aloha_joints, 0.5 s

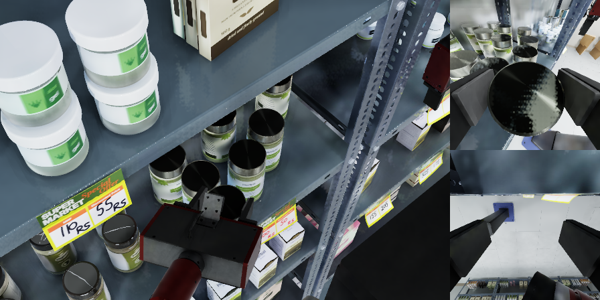R joints 140 -69 62 116 62 -142 -120, 290 -435 113, 0 -2 -100, 1 -100 2, 78. L joints 42 73 146 120 145 62 -26, 343 49 142, 48 -77 -43, -83 -55 6, 65. Camera 5 318 888, 46 -36 -81, -62 -78 0
[0.733, 1.272, 2.552, 2.096, 2.529, 1.083, -0.462, 0.83, 2.444, -1.212, 1.076, 2.027, 1.085, -2.473, -2.088, 1.00]

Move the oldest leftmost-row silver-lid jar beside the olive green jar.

[0.773, 1.291, 2.525, 2.097, 2.559, 1.167, -0.477, 0.70, 2.444, -1.212, 1.076, 2.027, 1.085, -2.473, -2.088, 0.99]
